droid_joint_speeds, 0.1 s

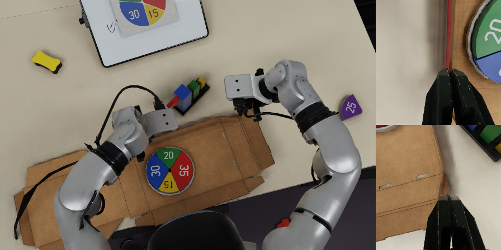R joints -73 -66 64 28 28 17 75, 333 -191 90, 7 46 -89, 98 -18 -1, 0. L joints -90 25 -82 27 -26 53 -59, 327 36 46, 2 -14 -99, -100 -5 -1, 2. Camera 63 10 929, 29 -8 -95, -27 -96 0

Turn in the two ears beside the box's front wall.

[-0.01, 0.00, 0.01, 0.00, 0.00, 0.01, 0.00, 1.00, 0.03, 0.00, -0.01, -0.02, -0.02, -0.01, -0.03, 1.00]
